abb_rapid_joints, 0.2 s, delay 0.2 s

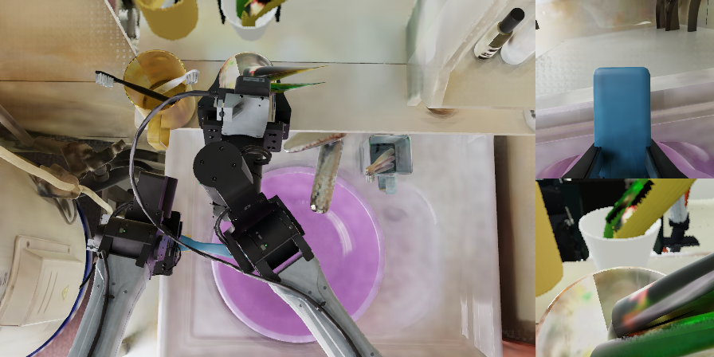R joints 36 128 131 -20 38 12, 561 34 341, 97 -5 -23, -6 -100 -2, 72. L joints -11 108 84 -61 0 -94, 361 181 81, 8 -1 -100, 99 -13 8, 25. Camera 290 -2 1139, 17 1 -99, 1 -100 -1
T_ROB_R: MoveAbsJ [36.4,127.9,131.1,-20.5,38.2,12.1], vmax, fine, tool0;
T_ROB_R: g_MoveTo 72.5;
T_ROB_L: MoveAbsJ [-10.7,107.8,83.6,-61.2,0.0,-93.6], vmax, fine, tool0;
T_ROB_L: g_MoveTo 25.1;

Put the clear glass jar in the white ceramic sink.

T_ROB_R: MoveAbsJ [36.5,127.8,133.0,-22.4,38.3,12.2], vmax, fine, tool0;
T_ROB_R: g_MoveTo 65.5;
T_ROB_L: g_MoveTo 0.0;
